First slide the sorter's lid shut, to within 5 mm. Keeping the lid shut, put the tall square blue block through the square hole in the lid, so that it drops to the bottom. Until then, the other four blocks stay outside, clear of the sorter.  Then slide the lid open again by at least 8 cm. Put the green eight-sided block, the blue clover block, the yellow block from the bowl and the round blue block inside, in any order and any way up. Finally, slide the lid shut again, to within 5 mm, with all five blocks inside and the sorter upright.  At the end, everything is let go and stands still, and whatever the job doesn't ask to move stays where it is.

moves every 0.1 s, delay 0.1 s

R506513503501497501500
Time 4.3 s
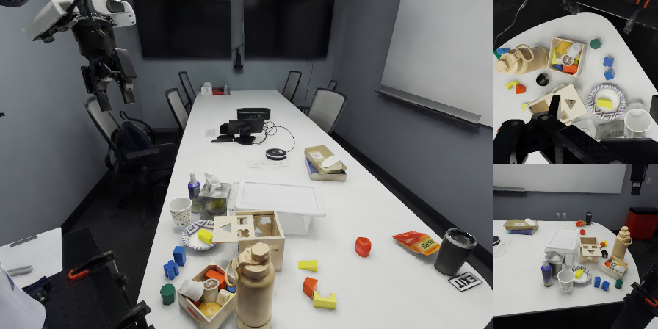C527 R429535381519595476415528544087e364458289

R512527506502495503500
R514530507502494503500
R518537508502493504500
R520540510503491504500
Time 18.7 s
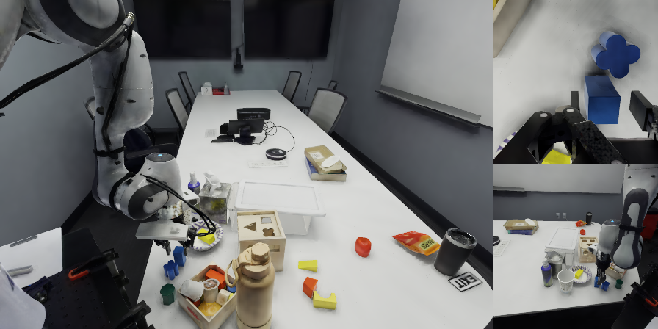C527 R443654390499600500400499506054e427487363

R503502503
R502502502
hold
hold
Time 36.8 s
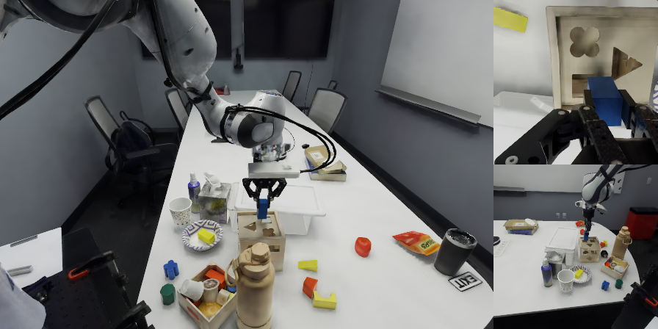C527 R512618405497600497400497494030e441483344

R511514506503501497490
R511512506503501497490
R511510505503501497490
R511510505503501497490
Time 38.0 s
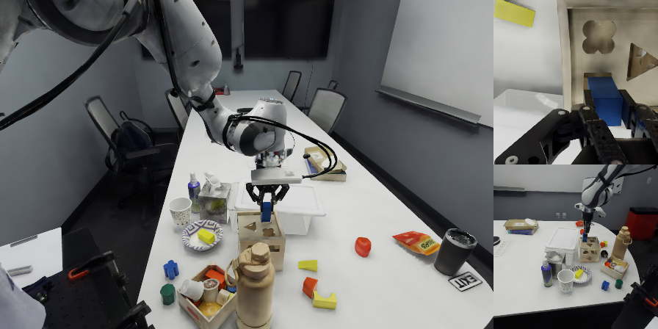C527 R515622407500600500400500494030e444486345

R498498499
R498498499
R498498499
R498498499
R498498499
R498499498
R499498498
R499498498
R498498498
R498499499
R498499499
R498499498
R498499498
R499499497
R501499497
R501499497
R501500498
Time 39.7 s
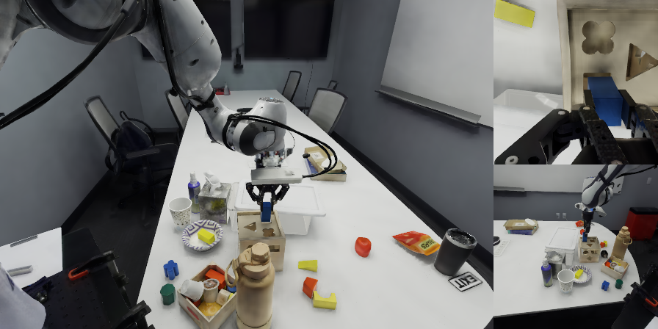C527 R516622406500600499400500494030e443486345

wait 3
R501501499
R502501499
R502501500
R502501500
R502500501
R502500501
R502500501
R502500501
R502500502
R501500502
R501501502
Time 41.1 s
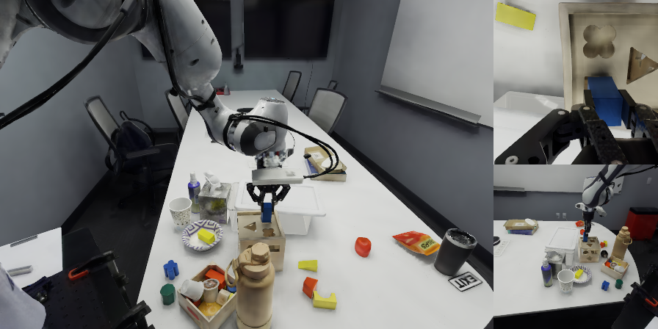C527 R516621405500600499400499494030e443486345

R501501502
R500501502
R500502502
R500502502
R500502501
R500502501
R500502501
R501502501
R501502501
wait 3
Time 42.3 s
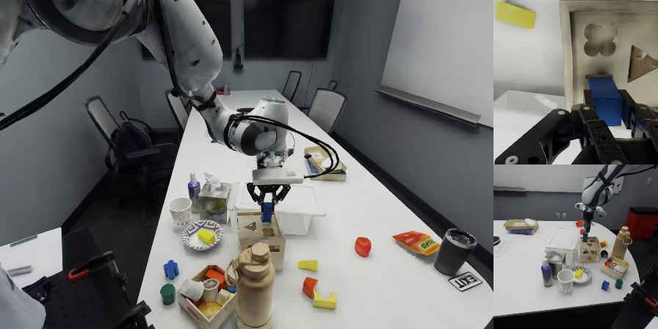C527 R516622406499600499400499494030e444486345

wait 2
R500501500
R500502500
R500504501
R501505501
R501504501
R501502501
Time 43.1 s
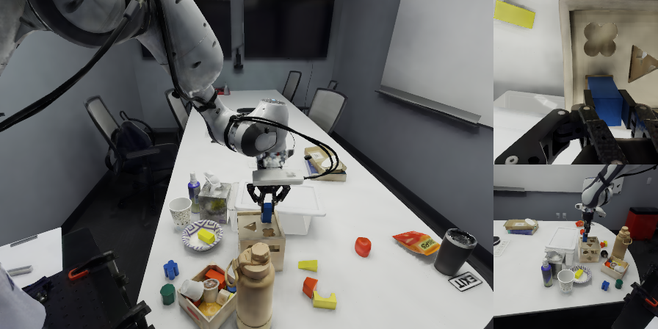C527 R516623406499600499400499494030e444487345

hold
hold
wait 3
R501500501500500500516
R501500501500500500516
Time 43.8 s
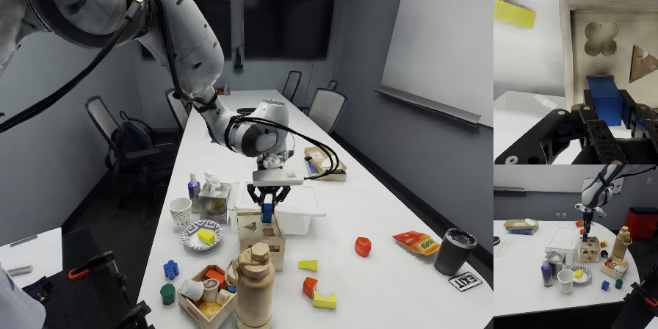C527 R516623406499600499400499494030e444487346

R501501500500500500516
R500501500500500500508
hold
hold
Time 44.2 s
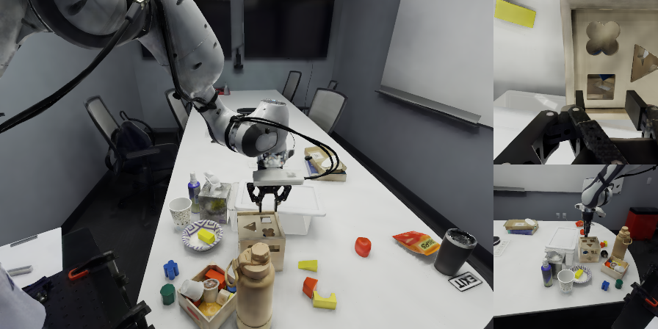C527 R516623406499600499400499494046e444487346

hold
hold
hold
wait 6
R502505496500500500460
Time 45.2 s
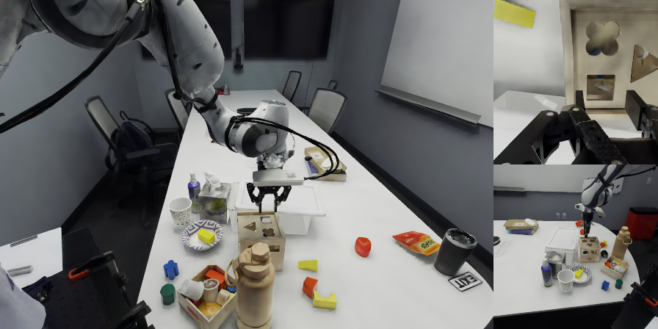C527 R516623406499600499400499494046e445487346

R504509492501501500460
R507514488501501499460
R509517486501500499468
R509518486501500499479
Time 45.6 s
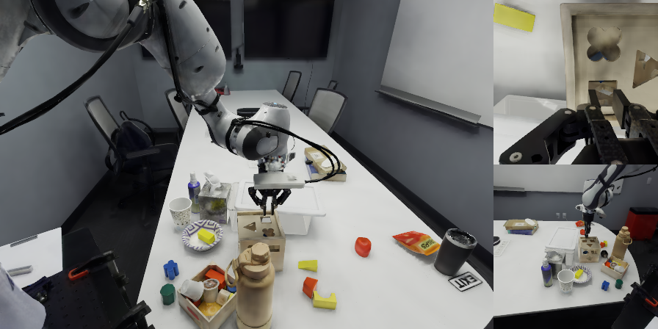C527 R517625404499600499400498495016e445488345

R508518486501500499489
R507515489
R506512492
R504509496
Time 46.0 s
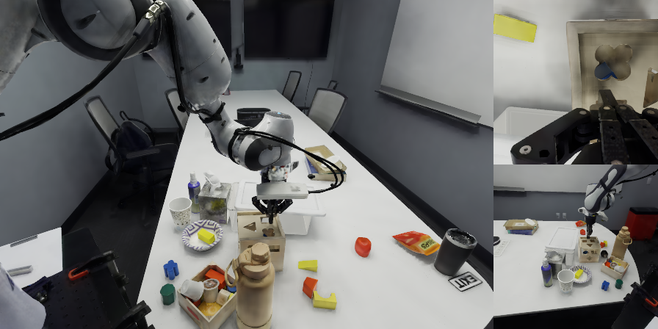C527 R519631400498600500400498496000e448491344

R503507498
R503507499
R504507499
R504508499
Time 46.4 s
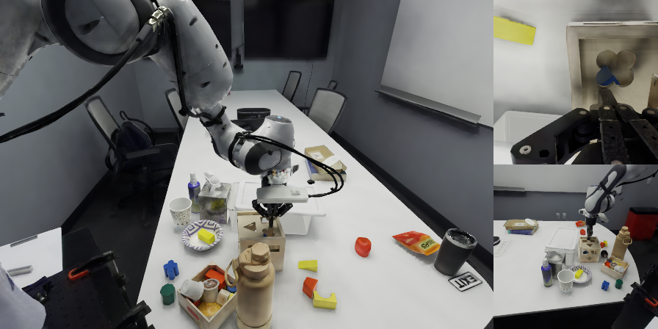C527 R519633400498600500400498496000e449492344

R504509499
R501508499
R497508498
R485508498
R474508497
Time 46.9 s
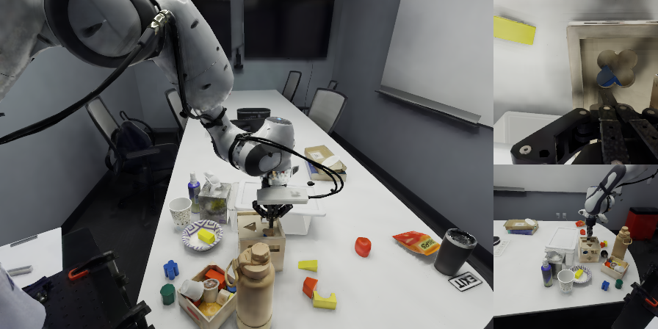C527 R519633400498600500400498496000e449492345

R459507496
R445507494
R447507493
R443507491
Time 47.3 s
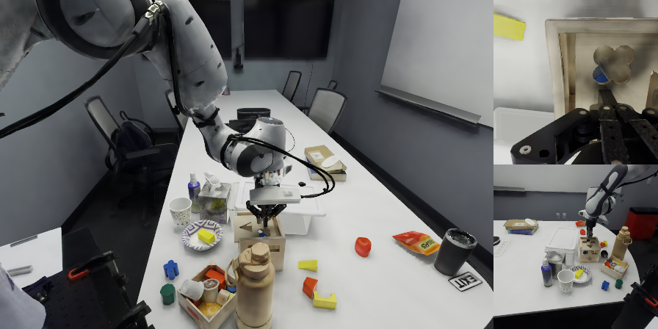C527 R511633401499600501400499494000e446489345

R443507489
R450507489
R451506489
R454506489
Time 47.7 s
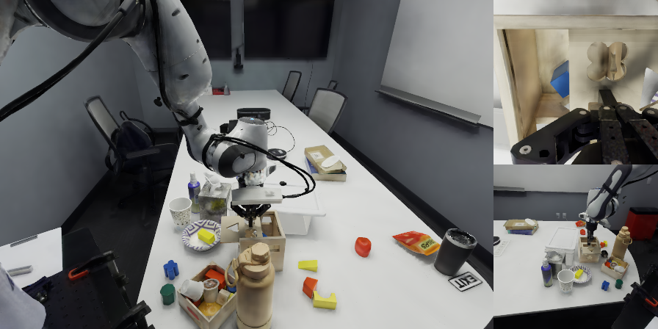C527 R500633401499600502400499494000e442484345

R458506489
R462506489
R469506490
R474504490
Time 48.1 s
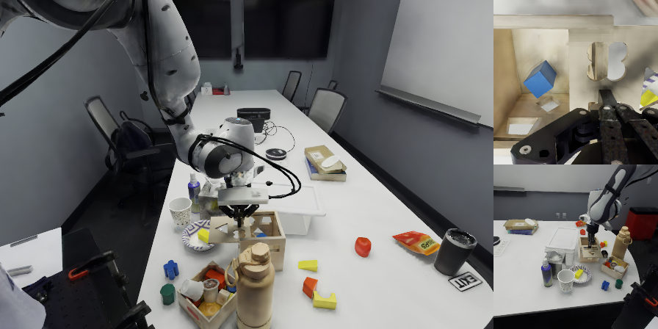C527 R492633400499600502400499494000e439481346

R477503490
R479501490
R482501491
R484496491
